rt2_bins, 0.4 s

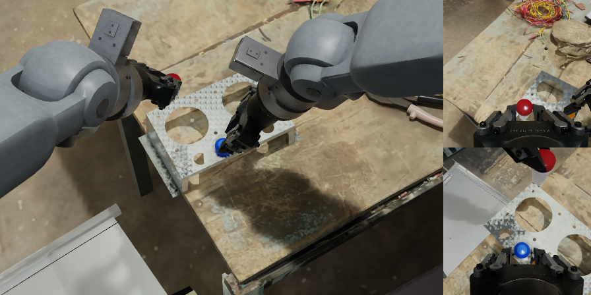R 566 -143 89, 27 32 -91, 77 -64 0, 34. L 636 -85 192, 41 -49 -77, -77 -64 0, 26. Camera 98 49 1005, 44 -17 -88, -37 -93 0

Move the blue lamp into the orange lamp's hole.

0 128 128 120 128 128 128 168 128 128 128 128 128 128 219
